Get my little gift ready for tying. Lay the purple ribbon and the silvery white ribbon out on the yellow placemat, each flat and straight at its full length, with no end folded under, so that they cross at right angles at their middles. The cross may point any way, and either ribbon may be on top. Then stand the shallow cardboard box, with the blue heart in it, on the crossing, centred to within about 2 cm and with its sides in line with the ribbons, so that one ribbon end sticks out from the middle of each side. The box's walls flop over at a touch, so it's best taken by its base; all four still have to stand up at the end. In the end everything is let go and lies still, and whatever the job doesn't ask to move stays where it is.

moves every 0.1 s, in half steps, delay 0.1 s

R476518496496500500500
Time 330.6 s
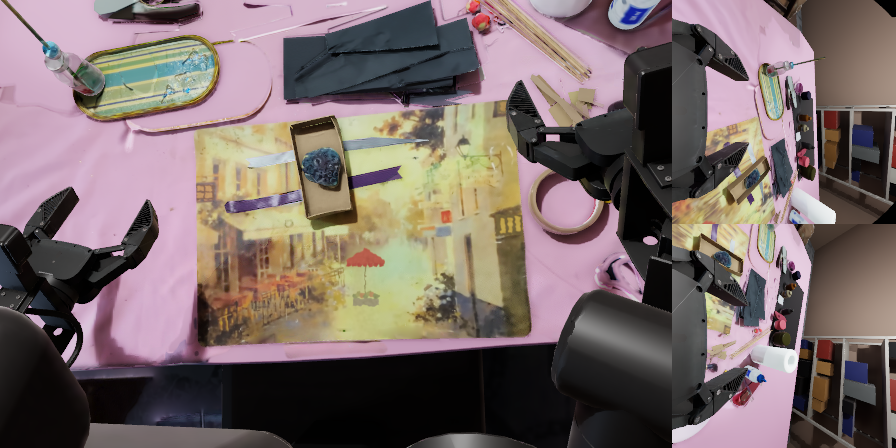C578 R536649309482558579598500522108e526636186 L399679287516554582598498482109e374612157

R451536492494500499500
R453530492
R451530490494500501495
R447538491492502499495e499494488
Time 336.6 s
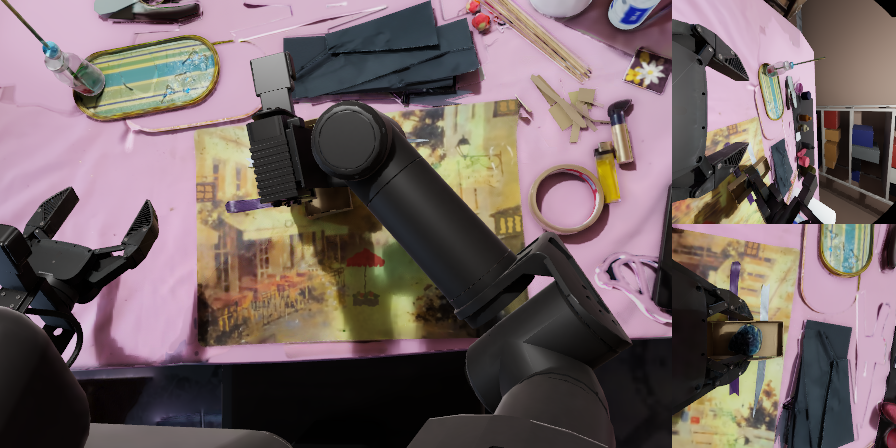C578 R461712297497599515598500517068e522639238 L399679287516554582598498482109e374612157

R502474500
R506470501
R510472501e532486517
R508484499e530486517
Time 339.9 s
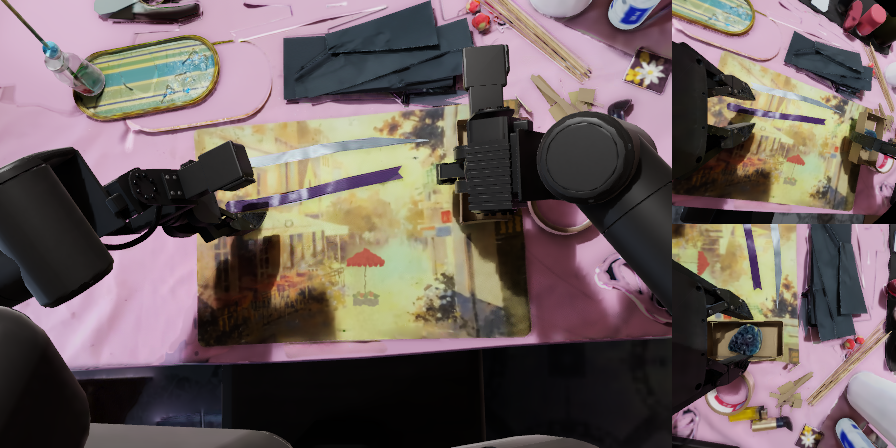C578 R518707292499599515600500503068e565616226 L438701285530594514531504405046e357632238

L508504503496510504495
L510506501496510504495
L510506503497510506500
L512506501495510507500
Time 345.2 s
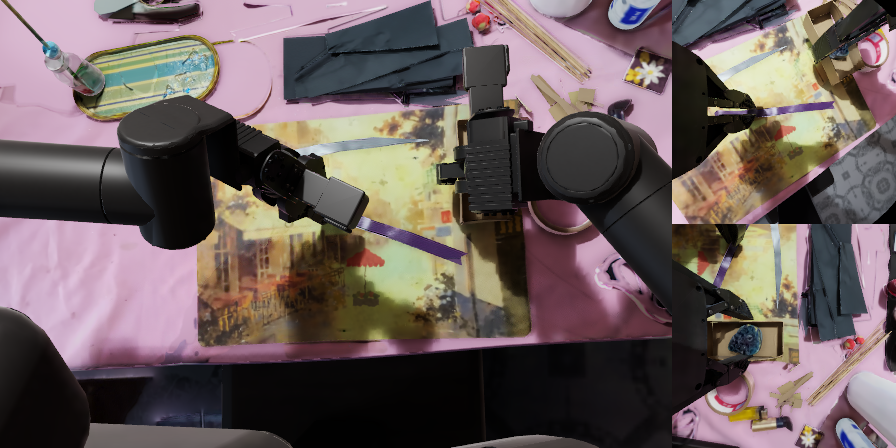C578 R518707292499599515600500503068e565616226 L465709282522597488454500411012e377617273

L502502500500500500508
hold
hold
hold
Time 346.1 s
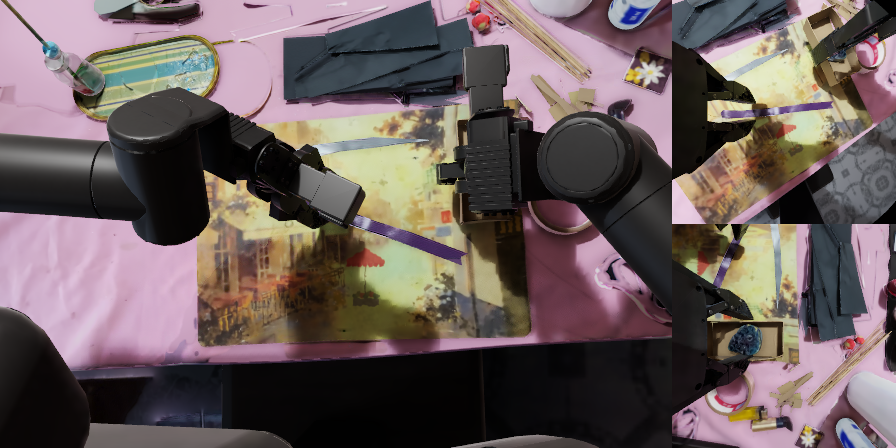C578 R518707292499599515600500503068e565616226 L463706282521597487454499411034e376615274

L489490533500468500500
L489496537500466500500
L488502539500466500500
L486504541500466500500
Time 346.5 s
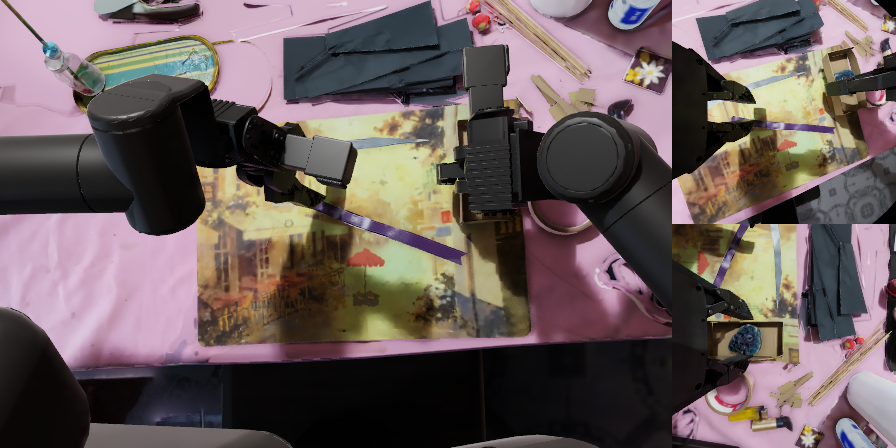C578 R518707292499599515600500503068e565616226 L461702290524597493474500404034e375617272

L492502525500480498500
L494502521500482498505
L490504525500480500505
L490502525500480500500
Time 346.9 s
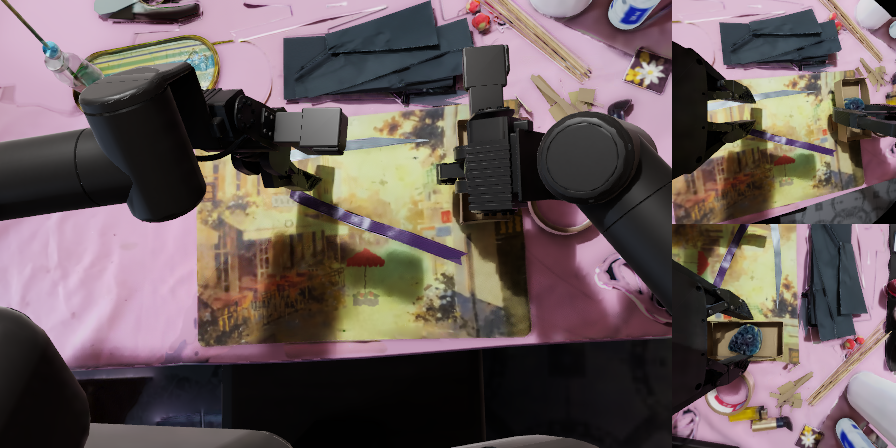C578 R518707292499599515600500503068e565616226 L459703297525597498493500400036e375621269

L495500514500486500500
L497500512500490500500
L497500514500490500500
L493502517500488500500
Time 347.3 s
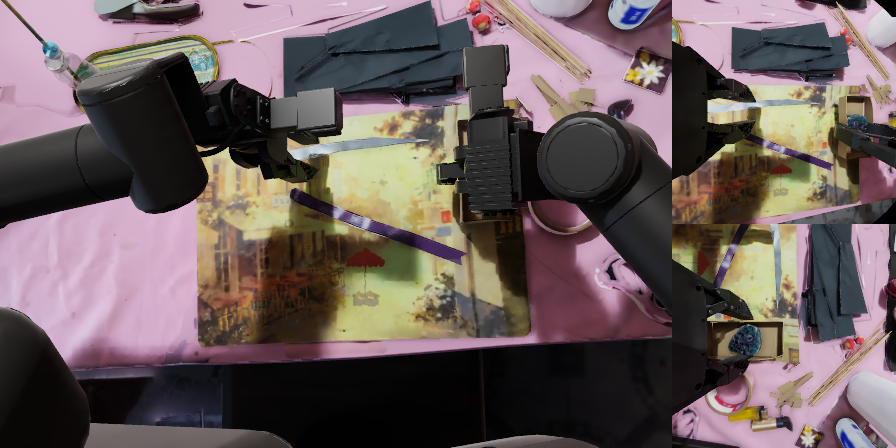C578 R518707292499599515600500503068e565616226 L458703300525597500502500400038e376623267

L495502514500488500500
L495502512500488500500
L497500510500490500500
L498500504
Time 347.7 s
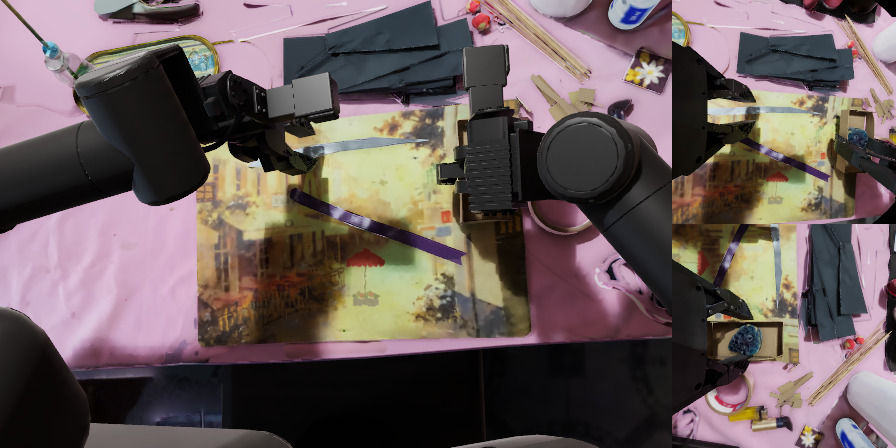C578 R518707292499599515600500503068e565616226 L456704303524597503511500401038e377624266

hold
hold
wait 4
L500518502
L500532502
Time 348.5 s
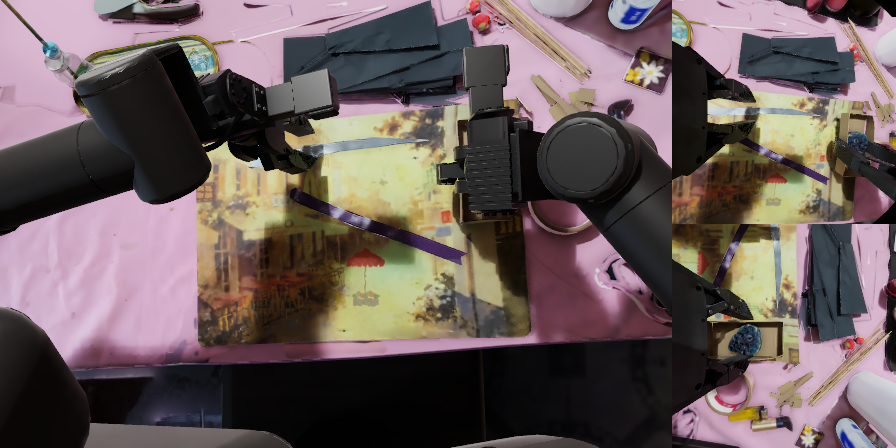C578 R518707292499599515600500503068e565616226 L456704303524597503512500401038e377625265

L498532500
L500522498
L500516500
L500512500
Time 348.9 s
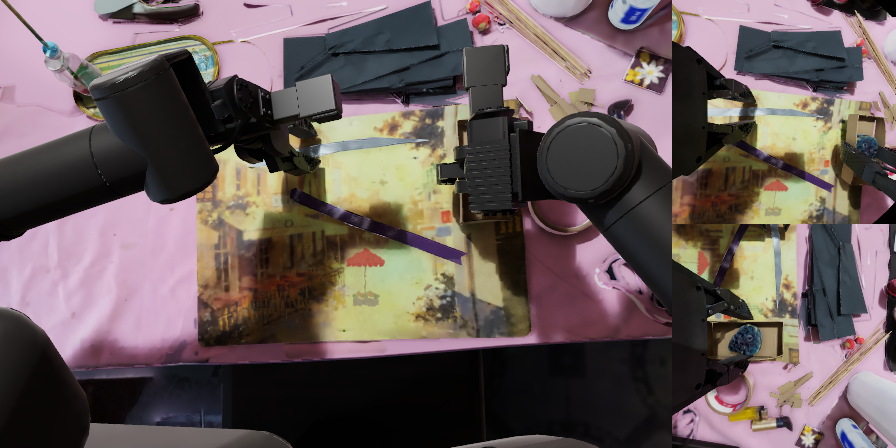C578 R518707292499599515600500503068e565616226 L456709304524597503513500401038e378626264

L500510500
L502504500500502500472
L500502498500502500472
L500500500500502500479
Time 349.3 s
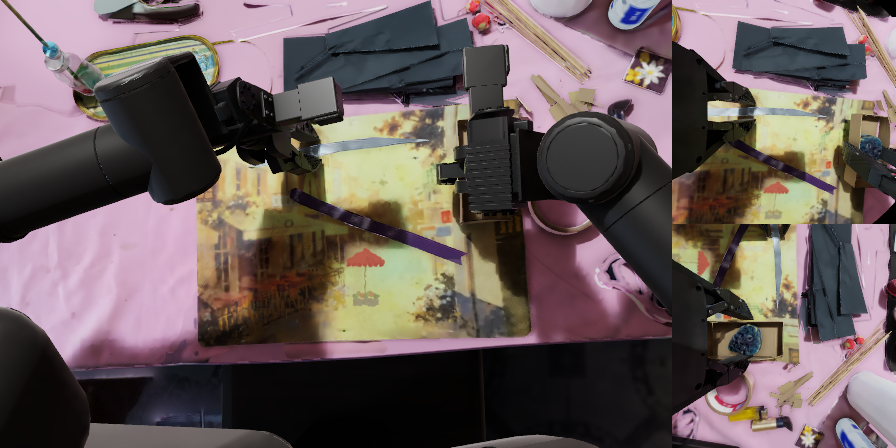C578 R518707292499599515600500503068e565616226 L456711303524597503512500401031e378627264

L500500500500500500492
L500500500500500500494
L498500500500500500494
L498500500500500500494
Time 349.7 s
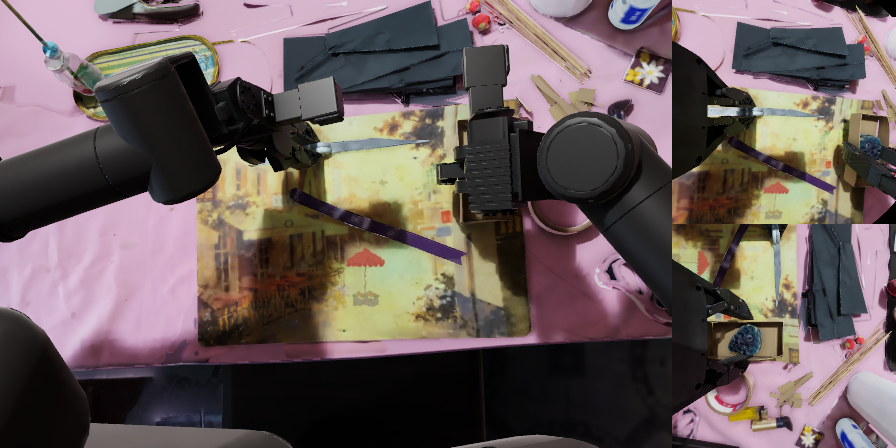C578 R518707292499599515600500503068e565616226 L456711304524597503512500401017e378626264

L498484500500500500504
L500468500
L504474504
L502488504
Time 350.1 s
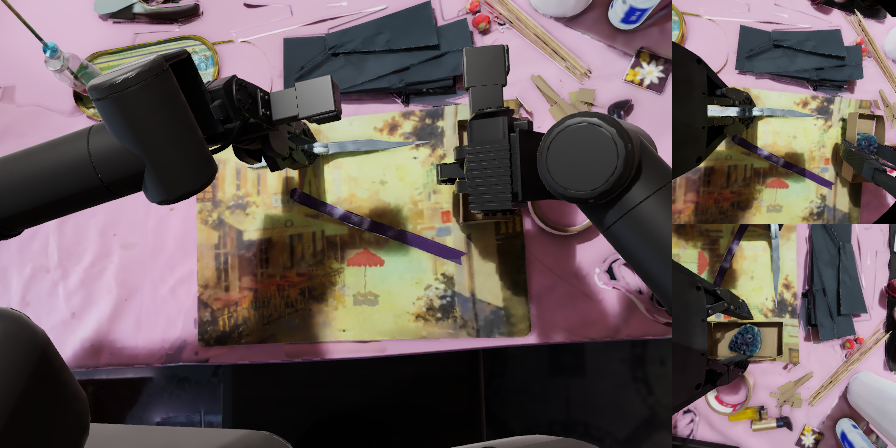C578 R518707292499599515600500503068e565616226 L456708303524597502512500401017e378626265

hold
hold
hold
hold
L492498481500488500500
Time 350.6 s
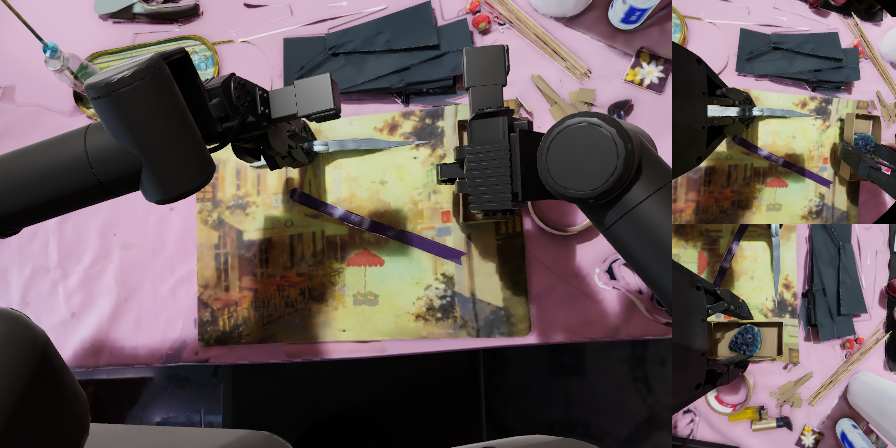C578 R518707292499599515600500503068e565616226 L456707303524597503512500401017e377625265

L482496461500474500500
L487500443498470498500
L493498440498468496500
L497502462498480498500
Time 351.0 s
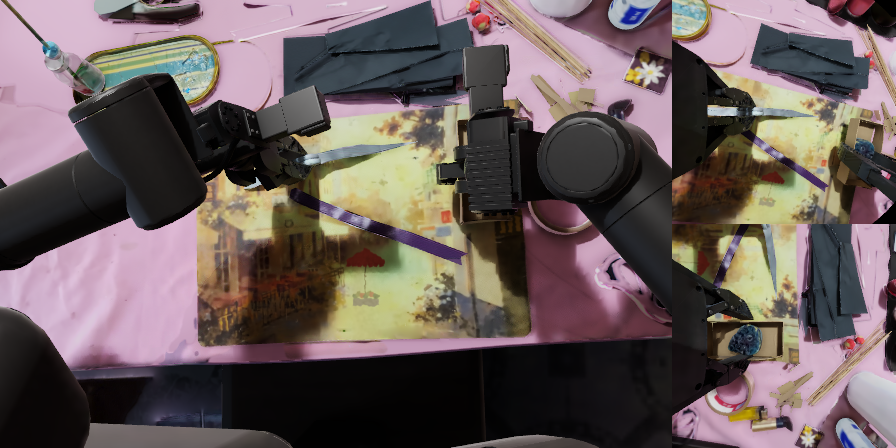C578 R518707292499599515600500503068e565616226 L453706298524597507526501403017e377631257

L495494470502472502500e489492507
L499492462502464502500e496510482
L507494449500458500500
L517496440498456500500e527550425
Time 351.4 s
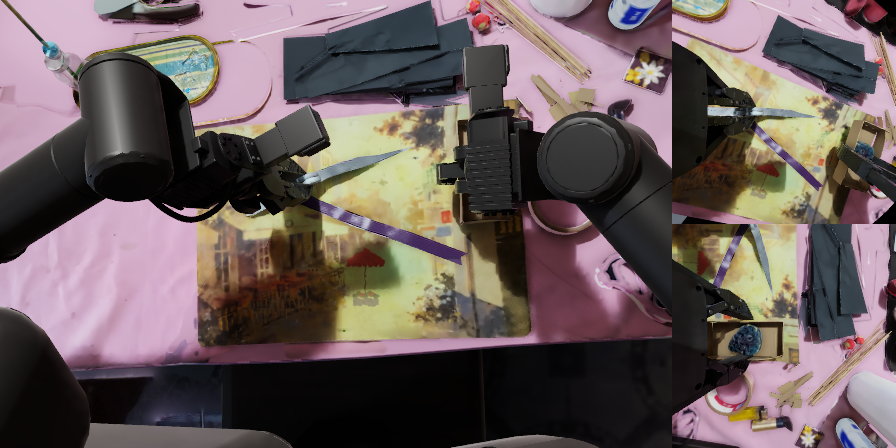C578 R518707292499599515600500503068e565616226 L453707291523597510539501408017e375631257

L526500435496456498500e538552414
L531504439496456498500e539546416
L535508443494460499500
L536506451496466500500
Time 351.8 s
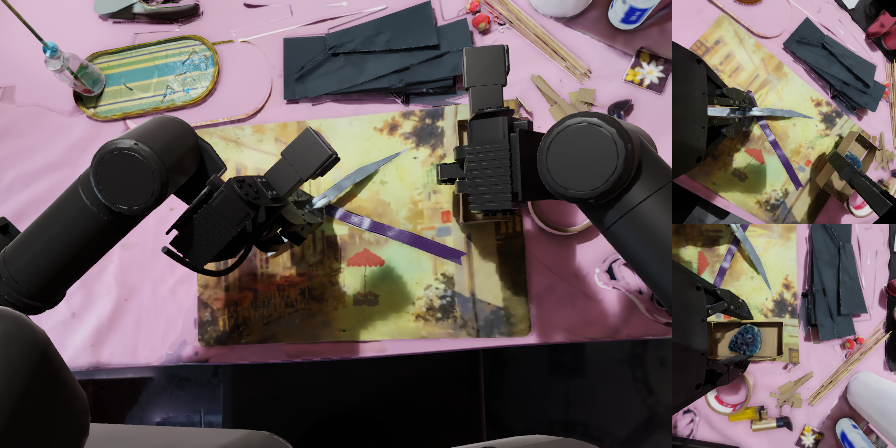C578 R518707292499599515600500503068e565616226 L458706280519597518566501425016e381640242

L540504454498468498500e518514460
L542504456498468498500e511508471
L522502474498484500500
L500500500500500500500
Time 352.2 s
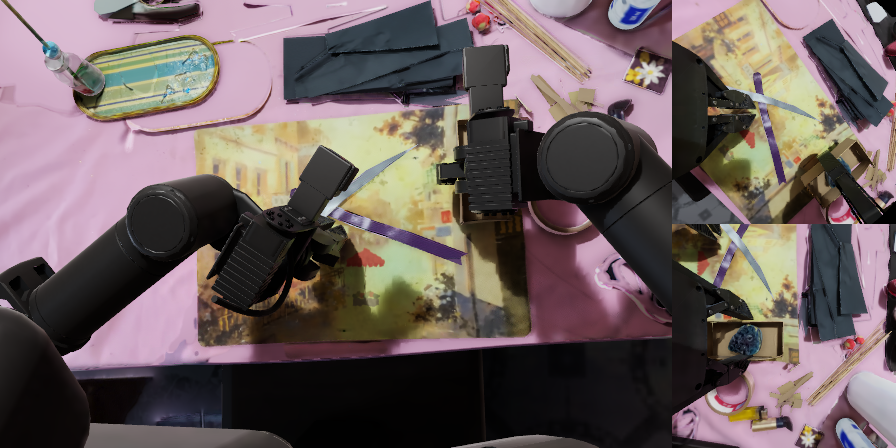C578 R518707292499599515600500503068e565616226 L466706273515597520582500442011e386643233

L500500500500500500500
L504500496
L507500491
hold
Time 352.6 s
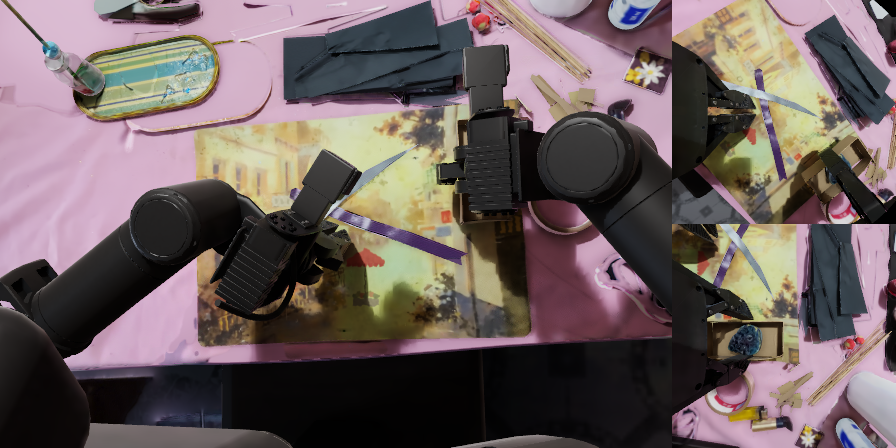C578 R518707292499599515600500503068e565616226 L466706272515597520582500442011e386643233

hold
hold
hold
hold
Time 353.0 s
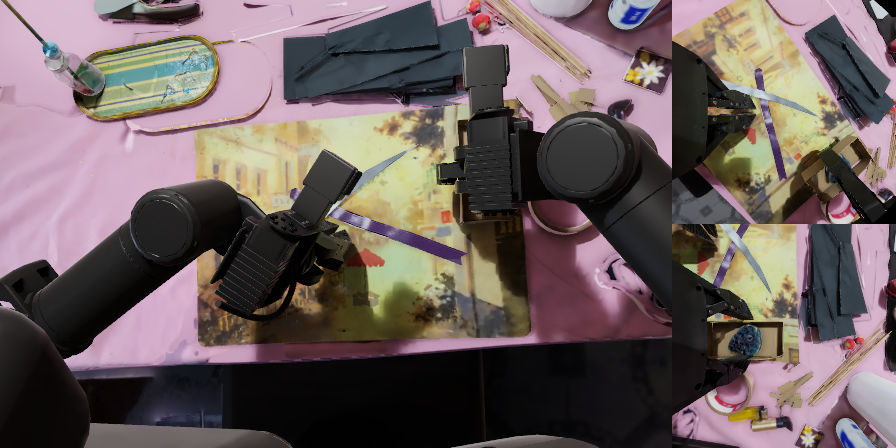C578 R518707292499599515600500503068e565616226 L466706272515597520582499442011e386643233

hold
hold
hold
hold
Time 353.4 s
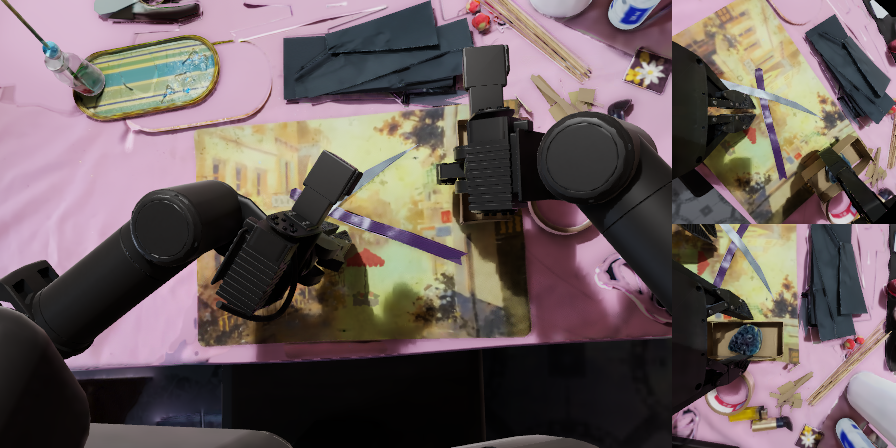C578 R518707292499599515600500503068e565616226 L466706272515597520582499442011e386643233

hold
hold
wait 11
L508500521498510502514
L514500545498518502500
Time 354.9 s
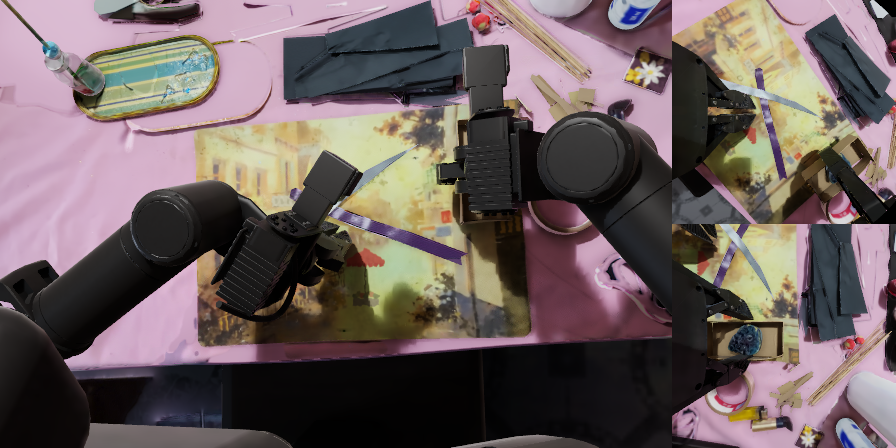C578 R518707292499599515600500503068e565616226 L467706272515597519581499441013e387643235

L516498563500520502515e513470593
L513498555498520504509e507464594
L507498552501518506505
L508498541502514504500
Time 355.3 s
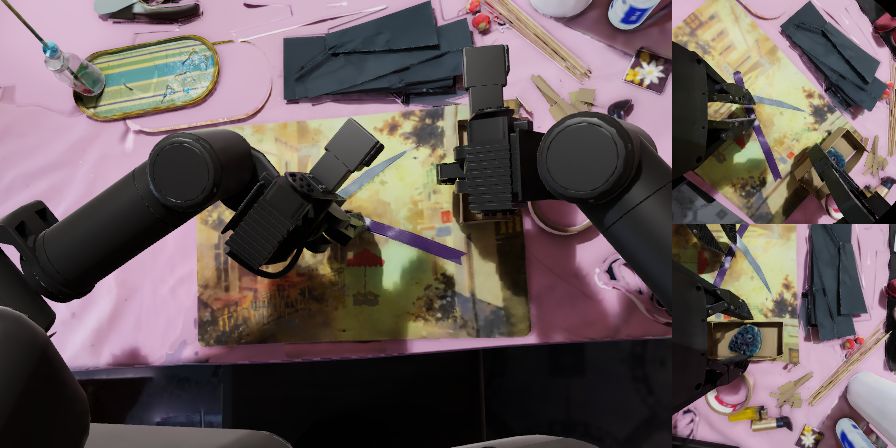C578 R518707292499599515600500503068e565616226 L470706281516598515572499431028e390638249

L507500532500510502511
L504500524500508502511e495468553
L502498522500506502508e491464553
L496500524502508504500
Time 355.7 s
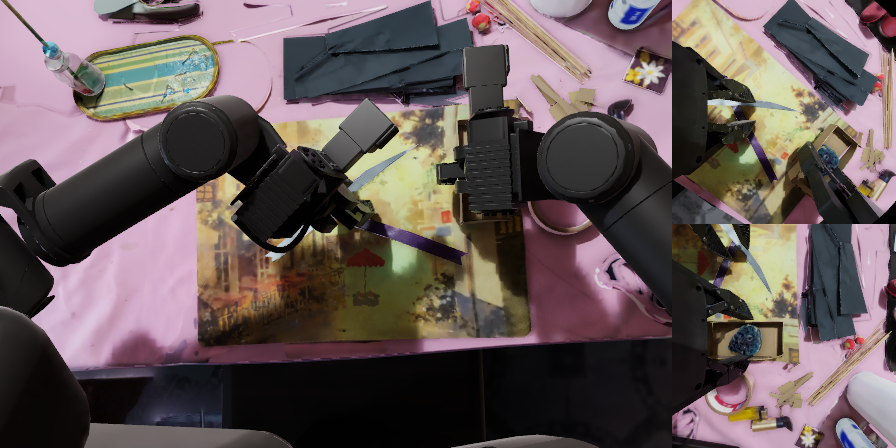C578 R518707292499599515600500503068e565616226 L473706286516598513567499426038e392633258

L500500520500506502500
L504500518500506500500
L502500518500506500500e499472534
L499498512e497476528
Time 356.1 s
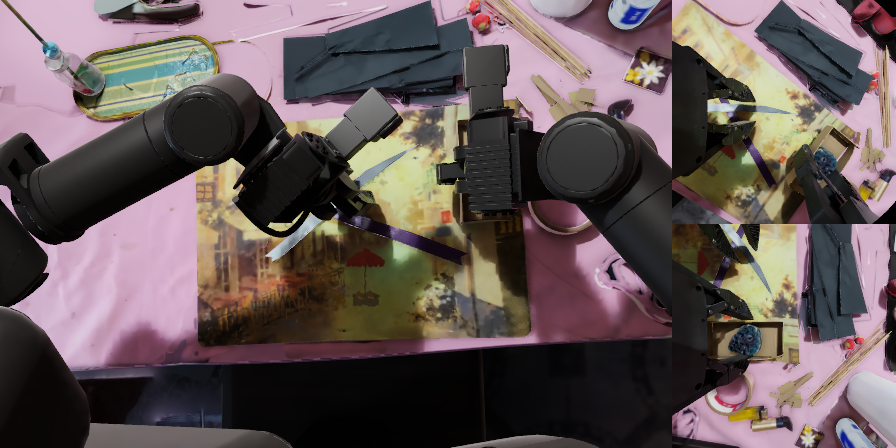C578 R518707292499599515600500503068e565616226 L473707289517598512564499423039e392629263

L493500513
L496502504
hold
hold
